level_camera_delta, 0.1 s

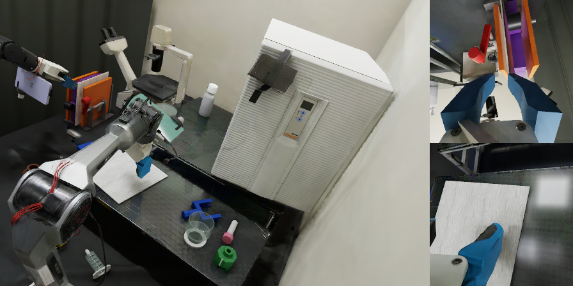R -79 561 725, -8 82 57, 85 36 -39, 65. L -397 554 1082, 36 58 73, -86 -9 49, 18. Camera 786, 15 51 85, 96 -29 0

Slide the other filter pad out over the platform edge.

R554514501497509489501 L502498456542523520501
